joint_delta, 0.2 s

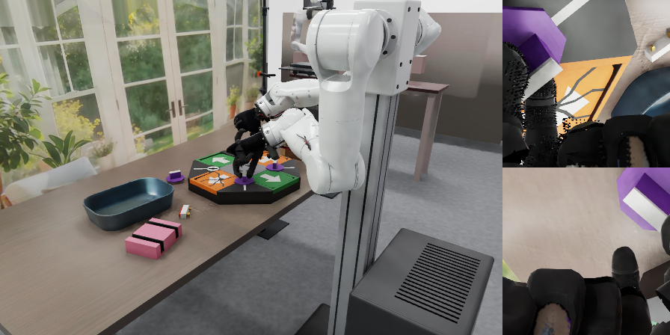R joints -49 -59 47 -55 -94 -39 -7, 587 -205 62, -2 0 -100, -77 -63 1, 28, tips -9 -136 194, 3 -159 189, 0 -131 118, 8 -123 102, 20 -127 101. L joints 90 -93 -47 -96 147 41 -79, 374 65 63, 0 0 -100, 72 69 0, 10, tips -20 151 186, -8 156 177, -19 132 96, -3 134 89, 8 132 78. Camera -325 938 550, 56 -73 -38, -79 -61 0

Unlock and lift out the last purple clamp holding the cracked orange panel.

R500500500500500500500503i500500500 L502497496474513476480490t500500500i500500500
